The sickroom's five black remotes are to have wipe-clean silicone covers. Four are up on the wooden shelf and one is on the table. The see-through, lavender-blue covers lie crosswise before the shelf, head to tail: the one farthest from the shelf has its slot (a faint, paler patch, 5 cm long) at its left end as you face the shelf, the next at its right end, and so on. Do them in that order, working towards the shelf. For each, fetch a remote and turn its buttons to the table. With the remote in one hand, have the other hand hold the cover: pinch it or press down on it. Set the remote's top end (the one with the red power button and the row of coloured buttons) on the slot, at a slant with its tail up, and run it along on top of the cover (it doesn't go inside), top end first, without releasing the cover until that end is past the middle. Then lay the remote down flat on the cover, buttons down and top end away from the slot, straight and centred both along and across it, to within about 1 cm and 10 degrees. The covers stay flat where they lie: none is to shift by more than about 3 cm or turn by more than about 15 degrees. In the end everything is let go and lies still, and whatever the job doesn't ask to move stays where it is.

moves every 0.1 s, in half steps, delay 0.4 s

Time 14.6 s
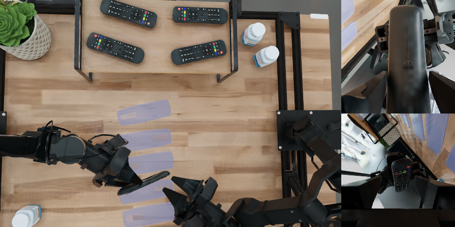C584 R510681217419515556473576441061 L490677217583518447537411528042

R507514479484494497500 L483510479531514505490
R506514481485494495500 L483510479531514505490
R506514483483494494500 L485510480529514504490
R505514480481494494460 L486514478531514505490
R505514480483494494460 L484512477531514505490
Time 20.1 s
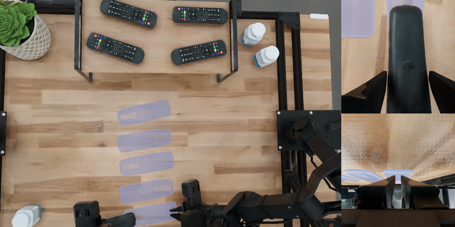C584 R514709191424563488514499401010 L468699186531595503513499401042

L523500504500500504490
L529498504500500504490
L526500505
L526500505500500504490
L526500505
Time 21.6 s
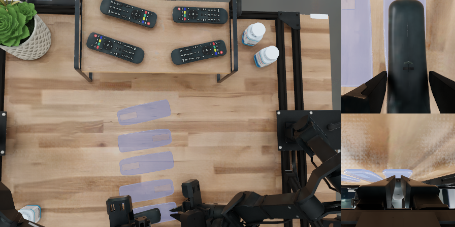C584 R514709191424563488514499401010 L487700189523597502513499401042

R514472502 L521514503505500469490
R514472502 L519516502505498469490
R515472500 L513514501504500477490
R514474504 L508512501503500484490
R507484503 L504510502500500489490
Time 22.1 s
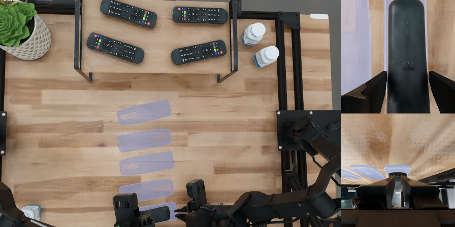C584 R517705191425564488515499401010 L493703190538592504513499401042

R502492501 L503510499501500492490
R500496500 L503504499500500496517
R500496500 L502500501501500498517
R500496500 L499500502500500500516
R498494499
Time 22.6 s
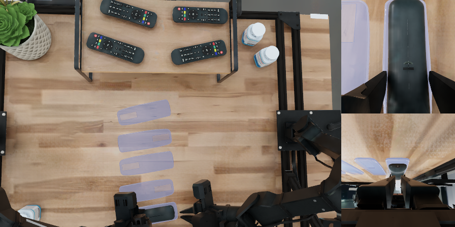C584 R520701192425564488515499401010 L495707190553585506513499401042

hold
hold
hold
R497480503504500500500 L497482503503504499500
R495464506510500498500 L494466508503506499500
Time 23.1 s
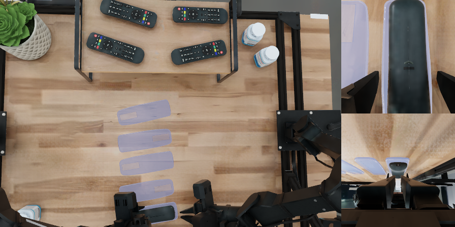C584 R520700192424564488515499401010 L495707190554584506512499401059

R487458514523498497500 L488456512507514494500
R483462519535496496500 L483456519509520491500
R480470524539496496500 L481466522510522492500
R480474526539496496500 L482470520510522492500
R480480524542496495500 L479474521511524490500
R480480524542496495500 L479472521511526490500
R480480526542496495500 L481472522511524490500
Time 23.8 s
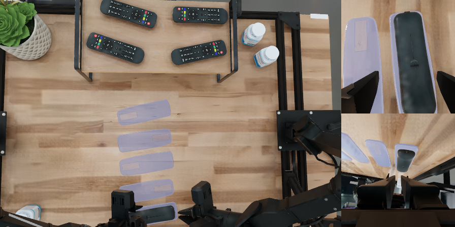C584 R518692195426567498517516403010 L493699193558582504501503400059

R480480524540496494500 L482472520513524491500
R479478523540496494500 L482474520511524490500
R479478523540496494500 L481472522511524490500
R480478526542496495500 L481474522511524490509
R480480526542496495500 L481474522513524491509
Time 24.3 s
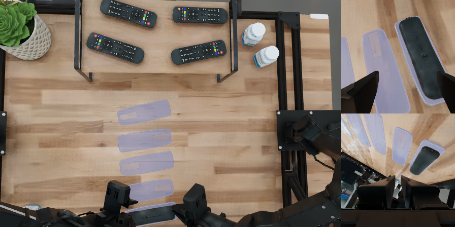C584 R513687200428567519522548415010 L489691198564577498481513403059

R480480524542496495500 L482472520511524490505
R480478524542496495500 L480472520511524490500
R480476524542496495500 L480472520511524490500
R480478524540496494500 L479474521511524490500
R480478524540496494540 L479474521511524490500
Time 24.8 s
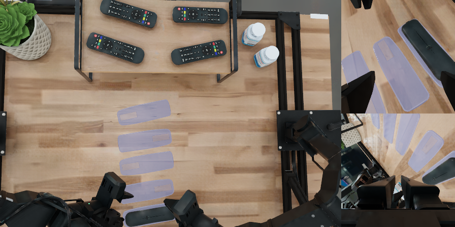C584 R507681207430559542528575441010 L484684204569571489460525412067

R480478524542496495540 L480474520513524491500
R479476523542496495540 L482472520513524491500
R479478523540496494537 L481472522510524492500
R480478524540496494525 L479472521510524492500
R481476522540496494510 L480472520511524490500
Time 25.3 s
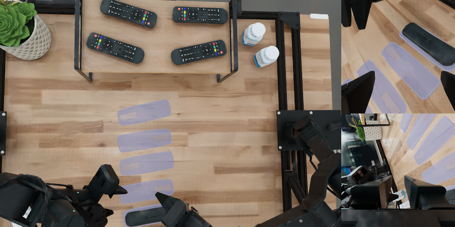C584 R503676213431546556533589468032 L480678209572567481447535423067

R480478524542496495500 L480474520513524491500
R480480524542498495500 L480474520511524490500
R480480524540498494500 L479474521511524490500
R481478522540496494500 L478476521513524491500
R481478522540494494500 L478474521513524491500
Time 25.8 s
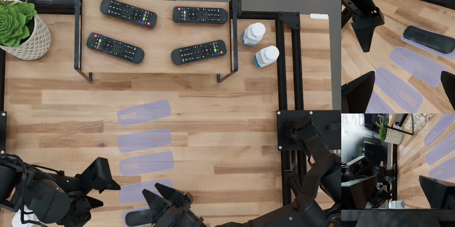C584 R497670219430525567539592506078 L475670214572563471434547441067

R481476522540496494500 L480474520513524491500
R482478520540496494500 L480474520510524492500
R480480520540494494500 L480476520510524492500
R484484517530496496500 L485478513508518493500
R488490512521498498500 L490484508507514494500
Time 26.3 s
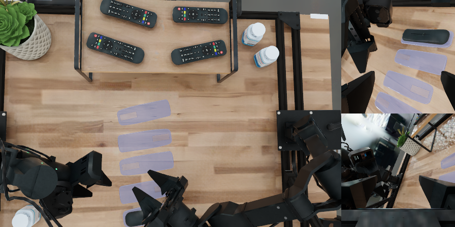C584 R492665225429506570542584535078 L470664219570561462428556459067

R492492507513498499500 L493488506504510495500
R493492506513498499500 L494488508504508495500
R497496503507498499500 L496496505
hold
hold
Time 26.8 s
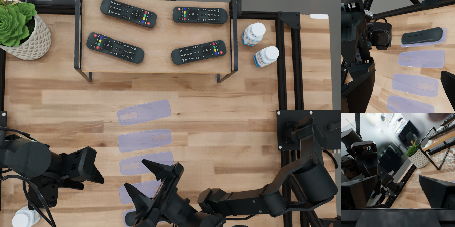C584 R489661229427491568544570556078 L467659222566560455426562474067

hold
hold
L507500510498496504500
L521500536497486512500
L540500573497472521500
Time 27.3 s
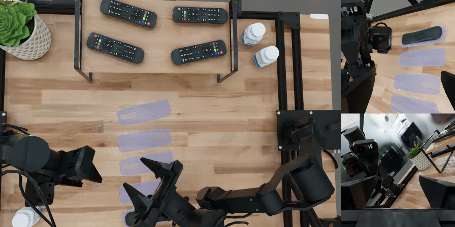C584 R488661230426489567544567559078 L466658223566560454426564478067

L553500612493458530500
L552504647488448536500
L544510674485442539500
L526516690479438541500
L505520698476436539500
L483522694475436537500
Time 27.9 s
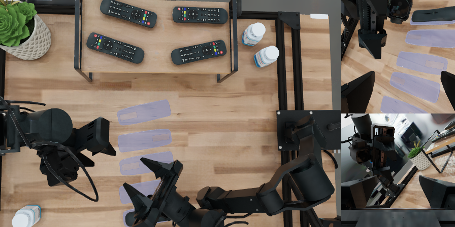C584 R488661230426489567544567560078 L474658240564569466424550458067

L467524676474442532500
L456524645476452524500
L457520610481462518500
L471512564487476509500
L489504524494492504500
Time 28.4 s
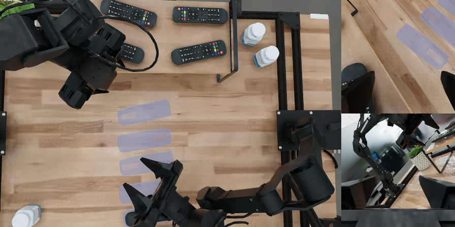C584 R488661230426489567544567560078 L476663293550586485453512413067

L500500504
hold
hold
hold
L503508499
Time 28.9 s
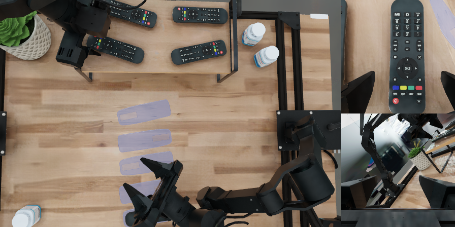C584 R488661230426489567544567560078 L470666308545588485469500405067

L505516498
L504522500
L504520500
L504522500
L504524500
L503516499
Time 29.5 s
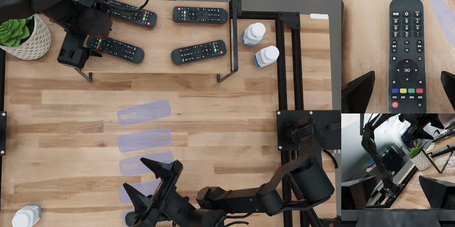C584 R488661230426489567544567560078 L470668307545588485468500405067

L500510500
L498506499
L498506499
L498504499502498501460
L500500500502498501460
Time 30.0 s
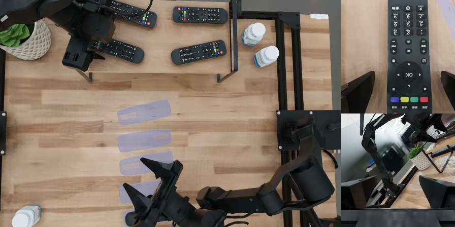C584 R488661230426489567544567560078 L471673307545588485468500405067

L500498500500500500460
L500498500500500500460
L500502500500500500460
L500502500500500500460
L497488501
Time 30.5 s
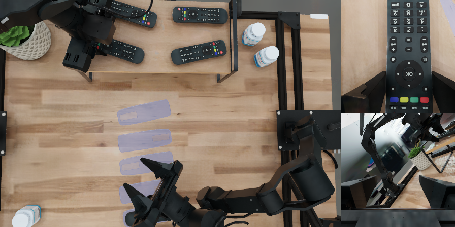C584 R488661230426489567544567560078 L471673307545588486469500405043

L496476500
L493460501
L491454500
L491456500
L493462501
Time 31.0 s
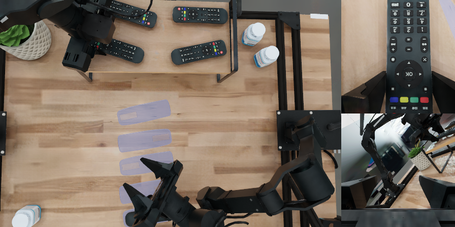C584 R488661230426489567544567560078 L471672307545588485469500405043

L496480500
L500492500
hold
hold
L504500495499500497490
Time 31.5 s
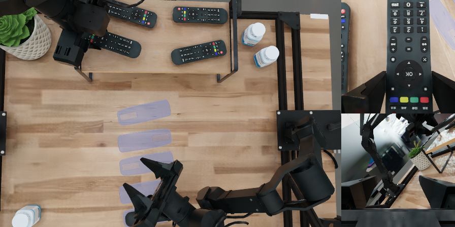C584 R488661230426489567544567560078 L469662308545588485469500405043

L514502484494498493490
L525502469490496489490
L536504450483494484490
L540504435479494479490
L543504419473494477490
L538504405467496476490
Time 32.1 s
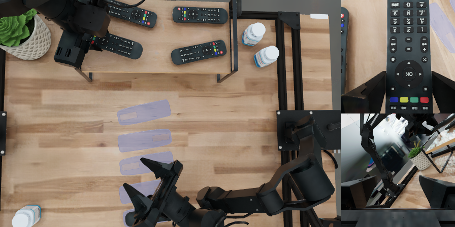C584 R488661230426489567544567560078 L471663306547587484470499405043

L531502393462500476490
L520502384457504478490
L509502379455506482490
L494502377455510484490
L481502382457514487490
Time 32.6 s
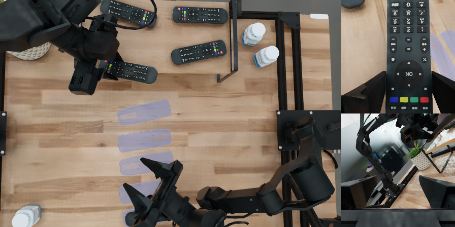C584 R488661230426489567544567560078 L481664284564569467474480406043

L469500389459516493490
L462502399462518496490
L458502413468516499490
L461504430474514499490
L468502450480512500490
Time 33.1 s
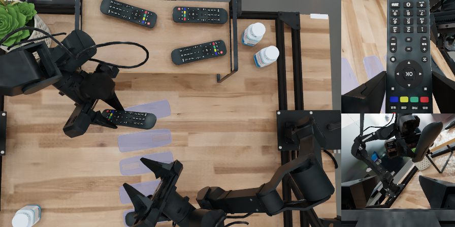C584 R488661230426489567544567560078 L480664257568546443465453419043

L480500471488508501490
L492498488
hold
hold
hold
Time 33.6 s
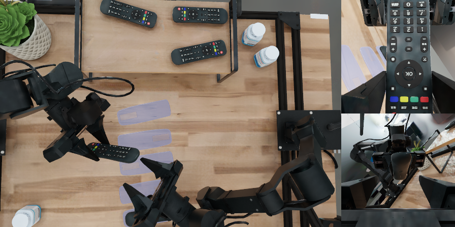C584 R488661230426489567544567560078 L471665239561530427456436437043

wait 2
R490500507
R483500512
R480498515
R478498514
R477498516500502500500
R478496514
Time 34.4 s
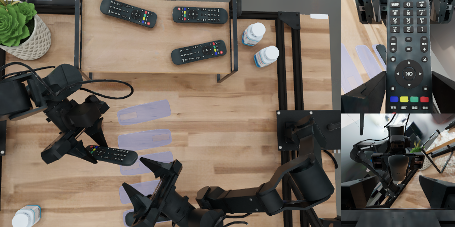C584 R487661231426489567544567560078 L470665238561529426456435438043

R479496517499502502486
R478496519499500502486
R477496518500500500491
R481496513
R490498507500500500460
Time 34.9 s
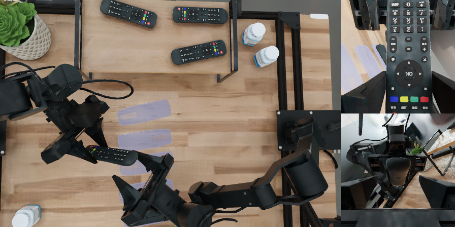C584 R482660235427489567545567559076 L470665238561529426456435438043

R497500501500500500460
R498500499500500500460
R500498500499498502460
R500498500499500502460
R501500498500500500460
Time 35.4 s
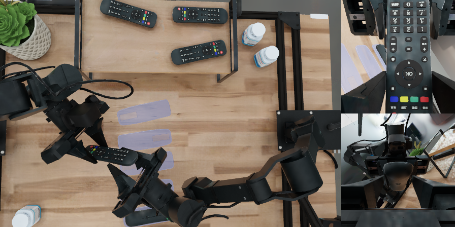C584 R478660238427489568545567559047 L470665238561529426456435438043

L500500500501500498521
L500500500501500498521
L500500500500500500519
hold
hold
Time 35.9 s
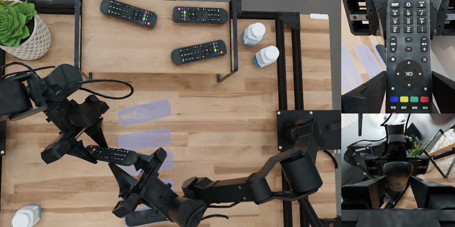C584 R478660238427489568545567559042 L470665238561529426456435438043

hold
hold
R507504494494502499490 L496500505
R516506490489504500490 L491498511
R522512486485506500490 L489500510502498501500
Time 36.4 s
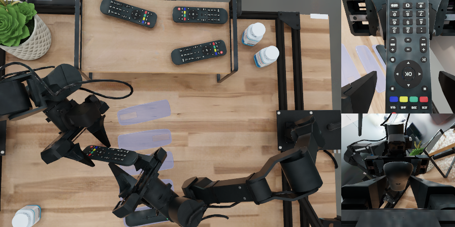C584 R478660238427489568545567559042 L470665238561529426456435438063

R523514488482508501490 L490500507504496500500
R524514487480508500490 L494502504504496500500
R523514488482508501490 L493502506504496500500
R523514488480508500490 L495506502506496501500
R523514488479508502490 L496506500506494501500
R524514491478508501490 L499510497505494502500
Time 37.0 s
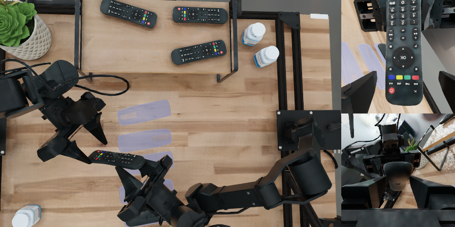C584 R482662235430497572547574549042 L468665240562530427457436437063

R523514488478510501490 L500510496506494501500
R523512488478510501490 L501512494508494501500
R523514488478510501490 L501512494508492501500
R523514488476508500490 L502512490508492501500
R524516487476508500490 L505514489508492501500
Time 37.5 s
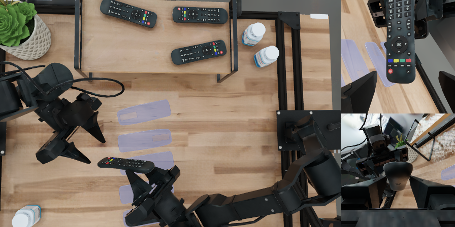C584 R488666232435509575549581532042 L467666240564534432460439432063

R523516488476510500490 L505516489508492501500
R522516490474510499490 L505516489508490501500
R522518490474510499490 L506516487509490500500
R523518488474510499490 L507516485509492500500
R523518488474510499490 L507518484508492501500
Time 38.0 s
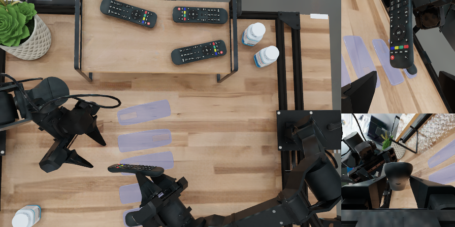C584 R494669229441525577550586511042 L468670237568540438465444425063

R523518488474510499490 L507518484508490501500
R521518488471510500490 L507518484510490502500
R522516490471510500490 L507520484511490500500
R520514489473510501490 L510520483511490500500
R522516490474510499490 L510520483508490501500
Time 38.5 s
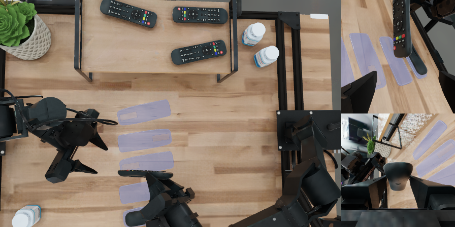C584 R500674225449544574550585484042 L469675233572546448472451418063

R522518490474510499490 L510520483508490501460
R519518491474510499490 L508520482508490501460
R519516491476510500490 L508520482510490502461
R519516491476510500490 L507522484510490502480
R519514491476510500490 L508520482508492501492
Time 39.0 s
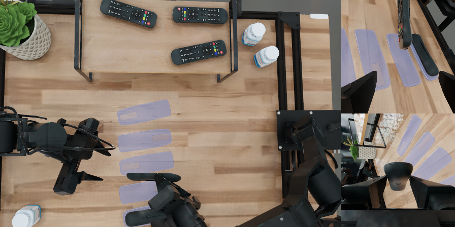C584 R506677223455561566547578460042 L471680229575552458479459411050

R519516491476510500490 L510520483508492501500
R519516491476510500490 L510520483508490501500
R518516490476508500490 L510518483508490501500
R517514492478508501490 L510518483508490501500
R517514492478508501490 L510520483508492501500
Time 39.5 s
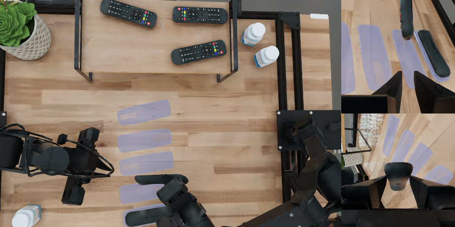C584 R510681220460572556543569442042 L473685225576556467485466407012

R517514492478510501490 L510520483508492501500
R517516492477510498490 L510520483508492501500
R516516490477508498490 L510520483508490501500
R516514490478508499490 L511520485508490501500
R517516492478508501490 L509520484508492501500
